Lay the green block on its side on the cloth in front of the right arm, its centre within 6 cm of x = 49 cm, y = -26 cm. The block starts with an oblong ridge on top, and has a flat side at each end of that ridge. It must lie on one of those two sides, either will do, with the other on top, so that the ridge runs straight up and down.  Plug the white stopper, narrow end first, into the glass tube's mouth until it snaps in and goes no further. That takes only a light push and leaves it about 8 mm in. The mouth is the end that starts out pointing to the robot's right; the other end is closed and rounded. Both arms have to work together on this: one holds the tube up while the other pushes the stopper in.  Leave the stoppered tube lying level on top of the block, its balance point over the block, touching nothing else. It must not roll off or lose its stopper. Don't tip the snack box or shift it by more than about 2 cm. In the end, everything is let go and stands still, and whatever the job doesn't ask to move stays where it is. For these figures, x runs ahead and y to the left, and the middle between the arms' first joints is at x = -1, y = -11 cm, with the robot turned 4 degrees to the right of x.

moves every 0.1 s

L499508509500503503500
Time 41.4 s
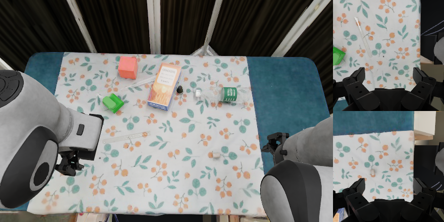C569 R570647264499600497492497400085e560558149 L448645276500600497488497401085e435558162

L498515519501505505500
L497525530502509509494
L497533537501511511494
L498537540501512512500
L499531533499510509500
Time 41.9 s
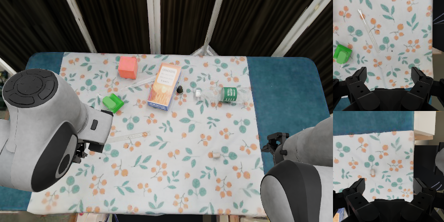C569 R570647264499600497492497400085e560558149 L448652285490600501480499402079e436554171

L498530534500510509500
L496529538501511510500
L495532542502511511500
L497527534501509509500
L498529535501508509492
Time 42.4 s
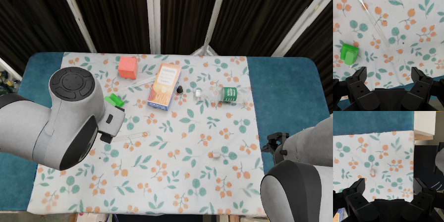C569 R570647264499600497492497400085e560558149 L447662296479598506467499406078e439551186

L498531538503509509492
L497533542504509510495
L499529534503507508500
L499531535503507508500
L499532538504508508500
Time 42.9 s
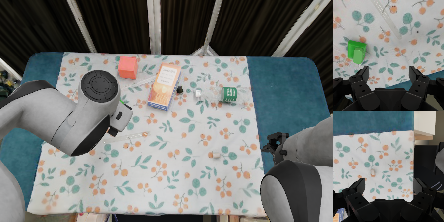C569 R570647264499600497492497400085e560558149 L445671308469594514456499410071e441551201

L499534542505509509500
L501530534503507506500
L501532535503507506492
L501533538505508506492
L500534541506509507494
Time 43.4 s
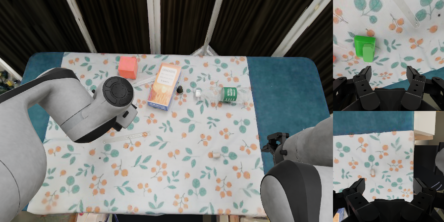C569 R570647264499600497492497400085e560558149 L444680320461589524445499416063e442553216

L501531535505507505500
L502530532504506504500
L501526529504505503500
L500523526504505503500
L500521522503504502500
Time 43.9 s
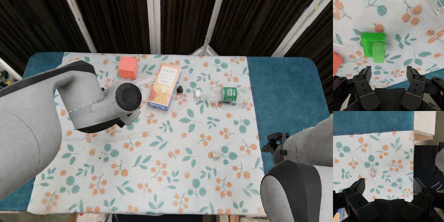C569 R570647264499600497492497400085e560558149 L444688329458585532438499421063e441557228

L500518519502503502500
L501514514
L502513513502502500500
L502512512502502500500
L502512512503502501500
